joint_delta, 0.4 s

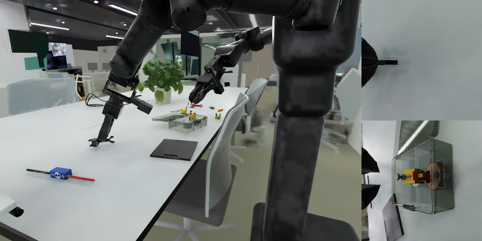R joints -88 -62 104 -129 105 -26 4, 396 -46 128, 33 68 -65, -91 41 -3, 17. L joints -98 33 -129 -64 -22 -15 -44, 626 306 35, 38 20 -90, -46 89 0, 6. Camera 89 833 297, 38 -89 -28, -92 -39 -1

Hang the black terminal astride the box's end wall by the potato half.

R475585459489367451656499 L480521525487571450467494
